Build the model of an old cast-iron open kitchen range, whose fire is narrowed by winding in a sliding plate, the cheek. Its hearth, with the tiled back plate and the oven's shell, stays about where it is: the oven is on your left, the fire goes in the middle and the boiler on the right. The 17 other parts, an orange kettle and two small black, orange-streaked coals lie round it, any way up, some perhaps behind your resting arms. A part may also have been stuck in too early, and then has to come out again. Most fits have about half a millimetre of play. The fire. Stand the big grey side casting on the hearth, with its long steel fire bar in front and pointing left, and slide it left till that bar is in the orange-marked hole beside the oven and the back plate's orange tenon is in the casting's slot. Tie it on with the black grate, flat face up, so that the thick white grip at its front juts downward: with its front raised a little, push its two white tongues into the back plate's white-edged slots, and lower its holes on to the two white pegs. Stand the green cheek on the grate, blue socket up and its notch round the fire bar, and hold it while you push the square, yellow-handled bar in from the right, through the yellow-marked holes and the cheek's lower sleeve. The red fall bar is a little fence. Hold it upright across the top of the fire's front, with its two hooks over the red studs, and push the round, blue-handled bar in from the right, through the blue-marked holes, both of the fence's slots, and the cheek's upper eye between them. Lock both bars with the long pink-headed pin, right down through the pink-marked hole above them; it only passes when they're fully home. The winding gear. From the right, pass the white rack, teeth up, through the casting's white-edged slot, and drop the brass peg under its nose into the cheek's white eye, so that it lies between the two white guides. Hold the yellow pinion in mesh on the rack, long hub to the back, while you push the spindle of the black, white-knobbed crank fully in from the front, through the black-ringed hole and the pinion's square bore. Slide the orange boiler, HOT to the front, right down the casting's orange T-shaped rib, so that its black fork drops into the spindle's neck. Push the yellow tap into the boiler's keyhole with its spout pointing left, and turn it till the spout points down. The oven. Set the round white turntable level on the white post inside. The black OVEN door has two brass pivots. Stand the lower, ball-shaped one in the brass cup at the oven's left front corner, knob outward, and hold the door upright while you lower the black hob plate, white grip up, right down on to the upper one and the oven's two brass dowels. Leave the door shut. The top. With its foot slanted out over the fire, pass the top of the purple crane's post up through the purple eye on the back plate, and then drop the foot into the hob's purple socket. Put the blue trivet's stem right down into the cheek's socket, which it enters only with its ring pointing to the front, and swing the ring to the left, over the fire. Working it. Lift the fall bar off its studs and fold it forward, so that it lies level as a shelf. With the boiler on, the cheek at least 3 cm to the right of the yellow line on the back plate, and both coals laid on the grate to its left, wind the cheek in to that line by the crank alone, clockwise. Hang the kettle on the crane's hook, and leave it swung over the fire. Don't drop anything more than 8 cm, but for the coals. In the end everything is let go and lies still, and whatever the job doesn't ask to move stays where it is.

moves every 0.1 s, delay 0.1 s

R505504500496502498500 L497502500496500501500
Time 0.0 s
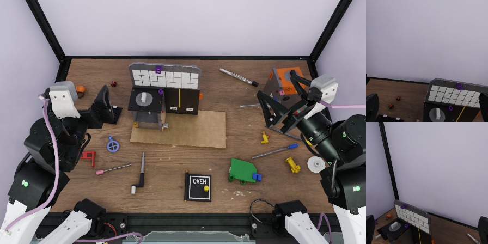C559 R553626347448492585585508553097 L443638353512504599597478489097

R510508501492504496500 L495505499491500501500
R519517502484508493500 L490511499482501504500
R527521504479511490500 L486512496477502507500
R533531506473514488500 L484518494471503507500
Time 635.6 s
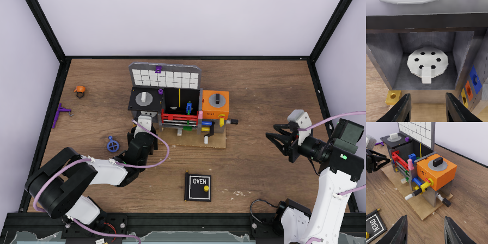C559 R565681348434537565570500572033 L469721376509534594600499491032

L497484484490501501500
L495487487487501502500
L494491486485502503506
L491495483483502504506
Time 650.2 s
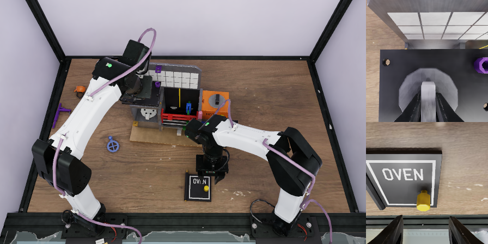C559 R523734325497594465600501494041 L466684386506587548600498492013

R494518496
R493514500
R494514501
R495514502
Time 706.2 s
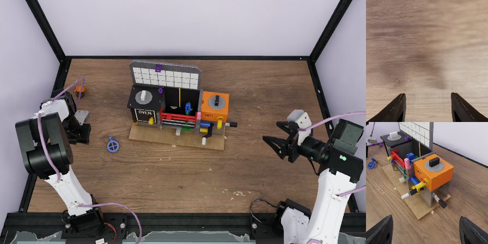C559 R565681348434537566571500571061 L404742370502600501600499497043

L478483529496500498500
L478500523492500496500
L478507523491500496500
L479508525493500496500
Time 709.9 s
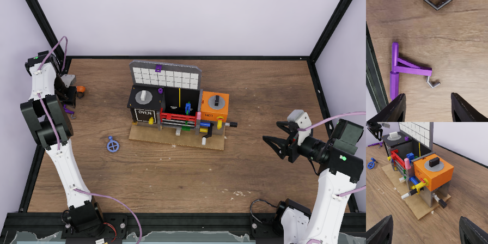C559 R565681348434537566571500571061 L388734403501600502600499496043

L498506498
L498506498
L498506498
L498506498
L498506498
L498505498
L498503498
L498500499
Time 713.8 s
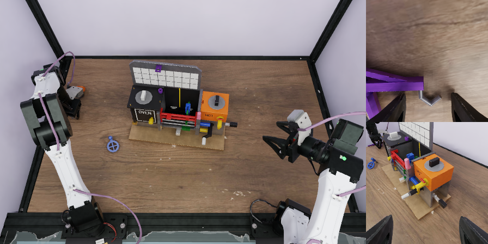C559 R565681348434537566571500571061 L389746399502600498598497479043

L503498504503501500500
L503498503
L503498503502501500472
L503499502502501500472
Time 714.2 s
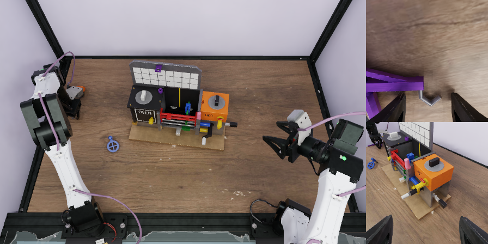C559 R565681348434537566571500571061 L389746399503600499598497479038

L513494501502501500482
L523489498502500500494
L527489483502497500494
L531490470501495500494
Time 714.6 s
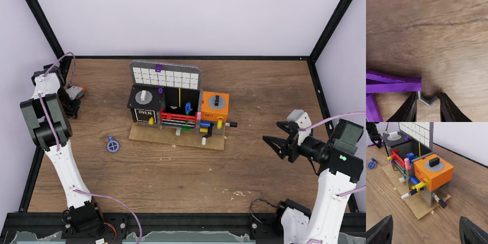C559 R565681348434537566571500571061 L390746398503600500598497479021

L525489473502494500504
L519489473503493500500
L516490475505492501500
L515491476505492501500
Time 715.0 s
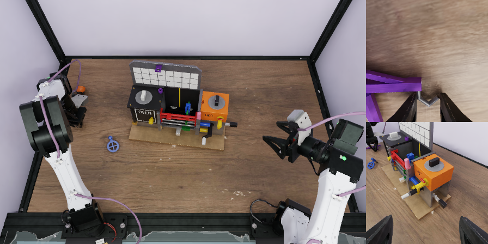C559 R565681348434537566571500571061 L397746387503600497599496483021

L516490474504492501500
L514490479505492501500
L514491478504493501500
L511491485504494501500
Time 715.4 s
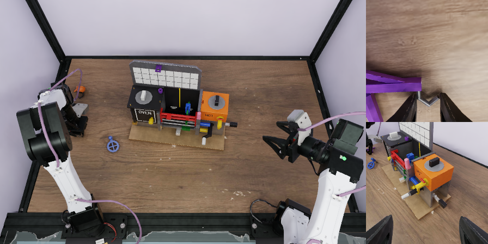C559 R565681348434537566571500571061 L401746376504600496599496490021

L510492490504495501500
L509494492504496501500
L510496490503496501500
L509495491503497501500
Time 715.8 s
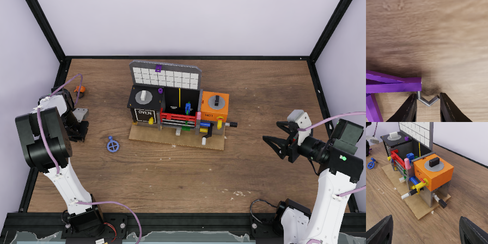C559 R565681348434537566571500571061 L402746371503600497600496494021

L508494495503497501500
L506496497503498501500
L504498497502498501500
L504501496
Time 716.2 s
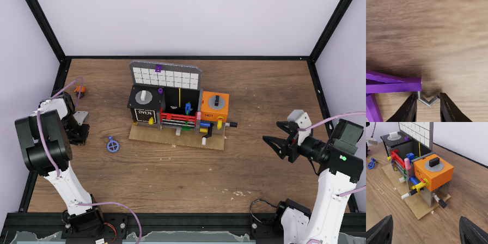C559 R565681348434537566571500571061 L403746368503600497600497496021

L503500497
L503499498
L503499498
L503499498
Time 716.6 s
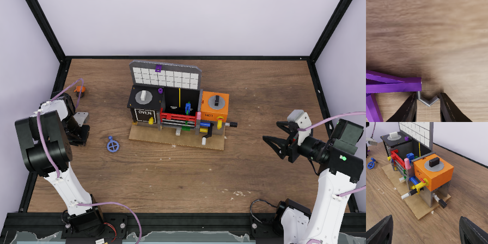C559 R565681348434537566571500571061 L403746368503600498600497496021

L503499498
L503499498
L503499498
L502499498
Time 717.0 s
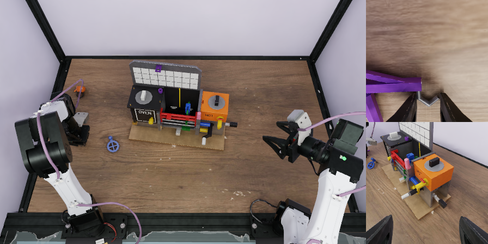C559 R565681348434537566571500571061 L404746368503600499600497497021

L502499499
hold
hold
L500501499499500500516
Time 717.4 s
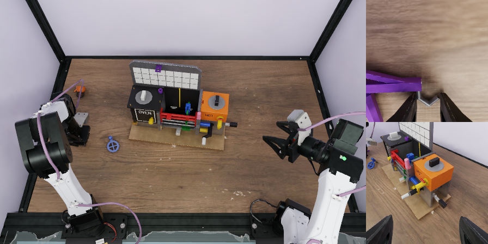C559 R565681348434537566571500571061 L404746367503600499600497497021

L499502498498501500516
L499493499499501500512
L499483501500501500500
L489479499496501501500
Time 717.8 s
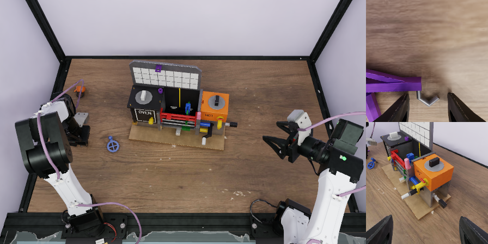C559 R565681348434537566571500571061 L404746367503600499600497498036

L478475499493501503500
L477479501494501503500
L475487498490501502500
L476497492486501500500
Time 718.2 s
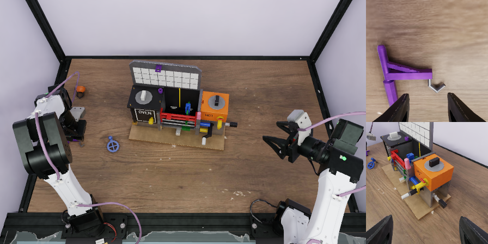C559 R565681348434537566571500571061 L401739369501600498600499498036

L476500492485502500500
L478500493487502500500
L481498492488503500500
L483498494489502500500
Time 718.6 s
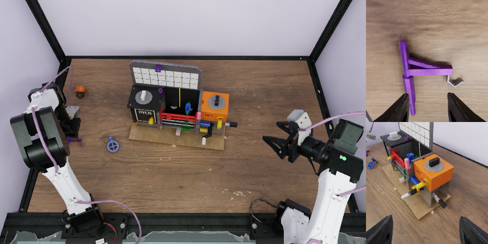C559 R565681348434537566571500571061 L396739369500599489600499499036

L484498495490502500500
L484499494490502499500
L487498496491502499500
L490497498492501498500
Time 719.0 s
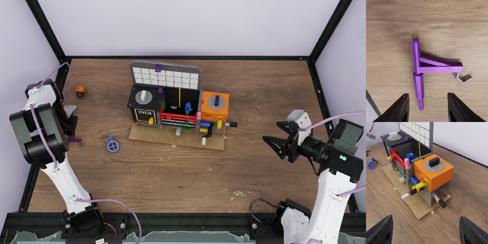C559 R565681348434537566571500571061 L393738369500599483600500499036

L492499497494501498500
L494500496495501499500
L494501494495501499500
L494502495495501499500
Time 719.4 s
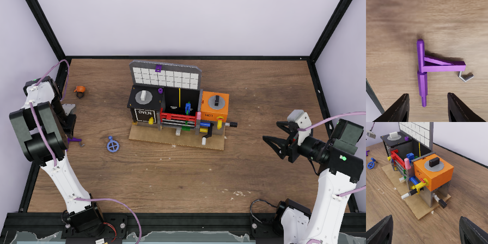C559 R565681348434537566571500571061 L392737370501598480600499499036

L494502496496501499500
L493502497496501499500
L493502497497501499500
L493502497497501499500
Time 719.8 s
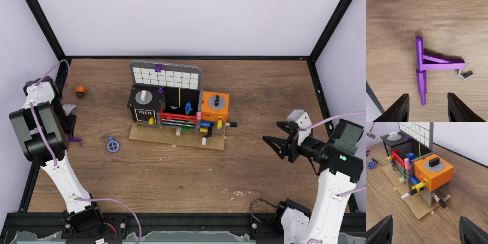C559 R565681348434537566571500571061 L392737369501598480600499499036

L493502497497501500500
L493502497497501499500
L493502497497501499500
L493502497497501500500
L493502497497501500500
L493502497497501499500
L493502497497501499500
L493502497497501499500
L493502497497501500500
L493502497497501499500
L493502498497501500500
L494502498497502500500
L495502499497502500500
L495502498
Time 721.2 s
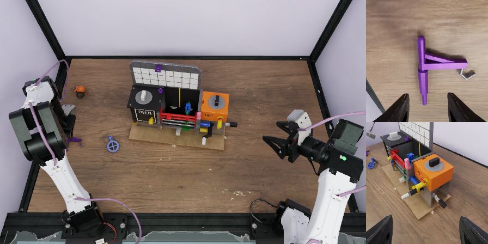C559 R565681348434537566571500571061 L392737369501598479600498499036

L495501498
L496501498
L496501498
L495504497
L494508496497501499500
L494513495497501499500
L493517494496501499500
L494519493496501499500
L495517493497501499500
L495517493
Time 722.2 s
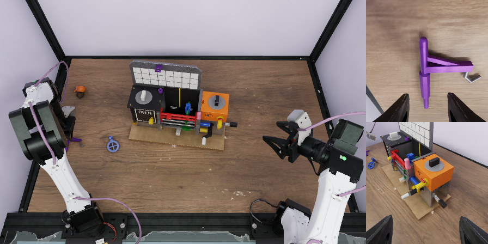C559 R565681348434537566571500571061 L391739368502597477600498499036

L495516495
L495516495
L496516495
L496516495
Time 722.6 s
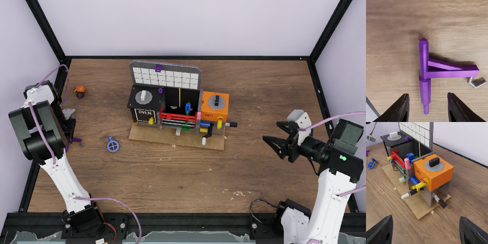C559 R565681348434537566571500571061 L391742368502597477600498499036

L496513495
L496511496
L496509496
L496508495
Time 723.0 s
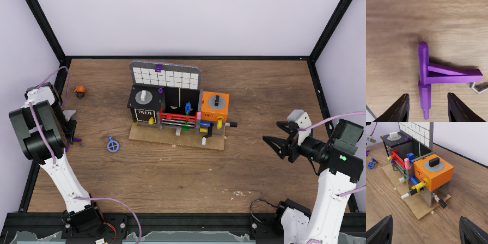C559 R565681348434537566571500571061 L391743367502597477600498499036

L496508495497501500500
L497508495497501500500
L497508495497501500500
L497508495497501499500
L497508495497501499500
L497508495497501499500
L497508495
L497508495
L497507496
L497505496
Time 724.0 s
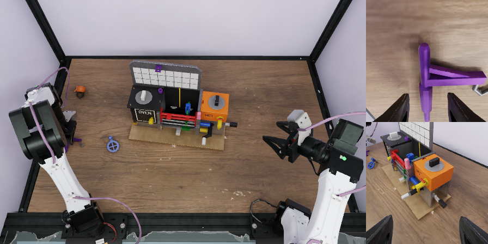C559 R565681348434537566571500571061 L391744367502597476600497499036

L497504497
L497504497
L498504497
L498504497
L498504497
L498504497
L498504497
L498504497
L498503498
L499502498
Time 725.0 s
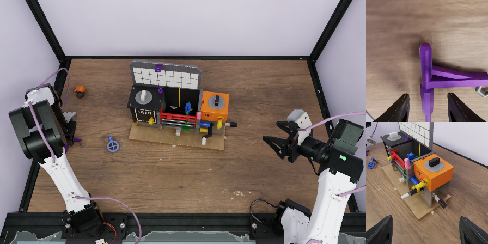C559 R565681348434537566571500571061 L390745367503597475600497498036

hold
hold
L500500499500500500464
L500500499500500500464
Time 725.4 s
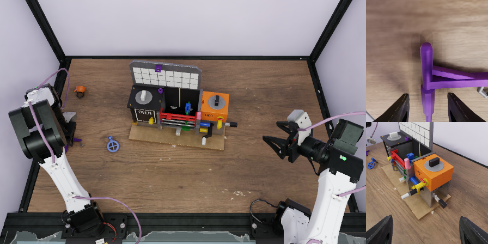C559 R565681348434537566571500571061 L390745366502597475600497498028

L498488502502500501481
L497475505503500502490
L498451504503500502490
L499427503503500502490
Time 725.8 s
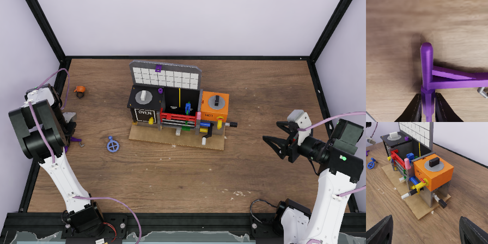C559 R565681348434537566571500571061 L390745366503597474600497498012

L518418507511501502490
L540419507517502502490
L558427506523503502490
L569435510526504502490
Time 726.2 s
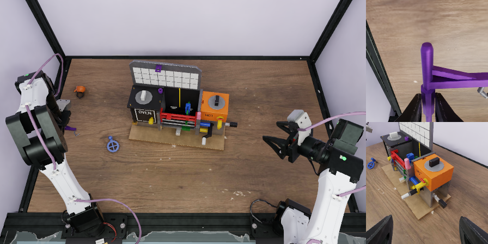C559 R565681348434537566571500571061 L392725369498599485600502496012

L569442513528503502490
L563443516531501503490
L561443520534500503490
L562441522536500502490
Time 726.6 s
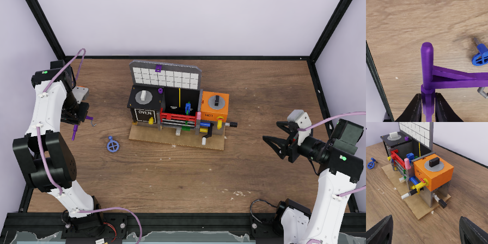C559 R565681348434537566571500571061 L413708371493599509599508488012

L563441524537500499490
L563442525538499497490
L566449527540499491490
L569454528541500486490
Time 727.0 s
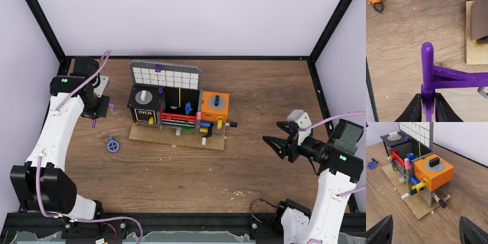C559 R565681348434537566571500571061 L433694375494592539598513484012

L569461529540501480490
L569462531539503476490
L565463532538503474490
L563461532537504473490
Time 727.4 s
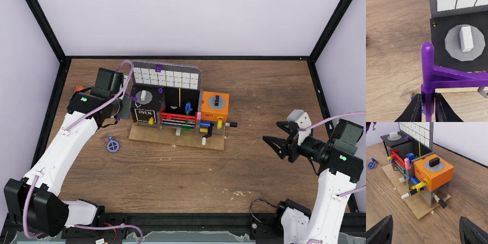C559 R565681348434537566571500571061 L453691378508578562598506480012

L560459531536504473490
L558457529535503474490
L556454525535504473490
L555452522534504473490
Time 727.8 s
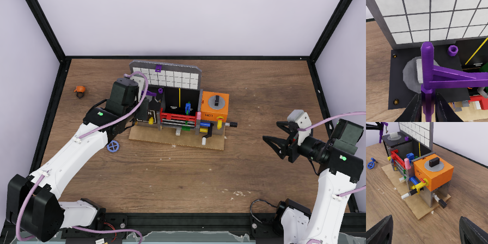C559 R565681348434537566571500571061 L469691383523561576597495474012

L551454519532504473490
L550454518531505473490
L542463523529505474490
L533473527525505476490
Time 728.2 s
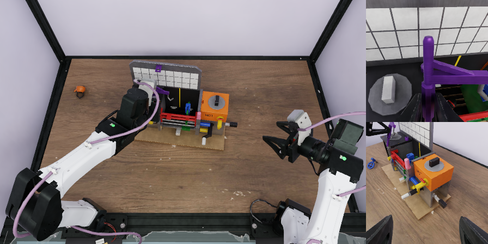C559 R565681348434537566571500571061 L479692385532545584595489470013

L523479526521504480490
L518483522517504483490
L513483517514504486490
L507484512510502489490
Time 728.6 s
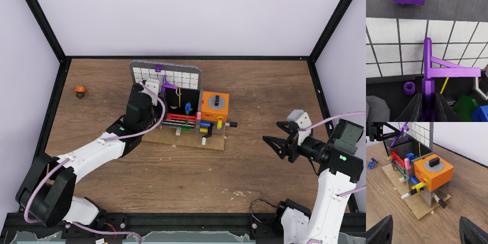C559 R565681348434537566571500571061 L484695391538532587593484466012

L505473507510501490490
L506470506510501490490
L506470506510501491490
L506470506510501490490
L506470506510501491490
L506470506510501491490
L506470506510501491490
L506470506510501491490
L506470506510501491490
L506470506510501491490
L506470506510501491490
L504478504507501493490
L503484503505500495490
L502489502504500496490
L501492502503500498490
L501495501502500498490
L500498500501500499490
L500499500500500499490
L499500497
L498500495
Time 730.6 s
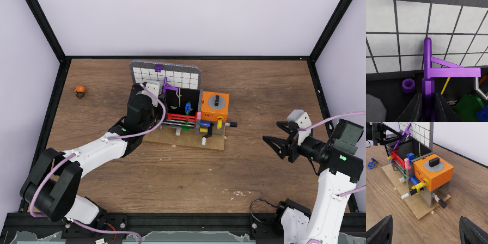C559 R565681348434537566571500571061 L485697392539532587592483465012

L497499493
L497498494
L497498494
L497498495
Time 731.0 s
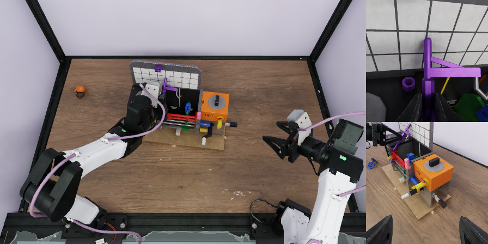C559 R565681348434537566571500571061 L484698392539531587592483465012

L497499495
L497498495
L497498495
L497499495
L497498495
L497498495
L497498495
L497499495
L497499495
L497498496
L497498497
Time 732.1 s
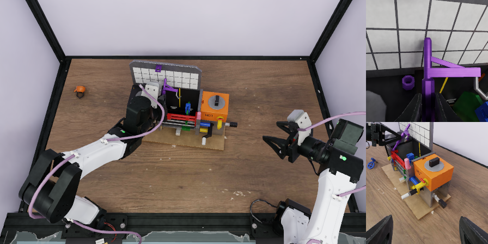C559 R565681348434537566571500571061 L484698391539531587592483464012

L498498497
L497498497
L498498497
L498498497
L498498497
L497498498
L497498497
L498498498
L498498498
L498498498
L498498498
L499487499501498500490
L501475499502498499490
L503469497502498499490
L504462497503498498490
L506457499507497499490
